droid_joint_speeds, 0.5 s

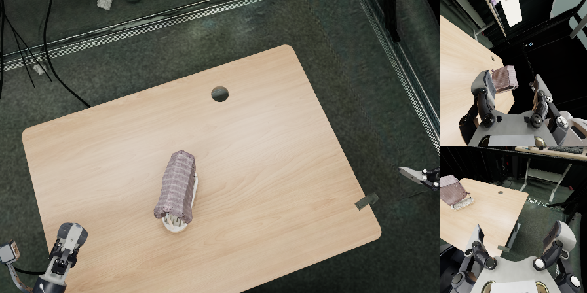R joints -106 -69 151 -119 -12 -49 76, 349 -445 257, 89 36 -28, 38 -92 1, 126. L joints 103 -77 -110 -102 -12 -16 -55, 441 264 235, 76 -65 10, -30 -21 93, 82. Camera 187 53 1156, 32 -12 -94, -35 -94 0

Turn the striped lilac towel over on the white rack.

[0.00, 0.00, 0.00, 0.00, 0.00, 0.00, 0.00, 0.00, 0.05, -0.07, 0.07, -0.04, -0.60, 1.48, -0.02, 0.48]
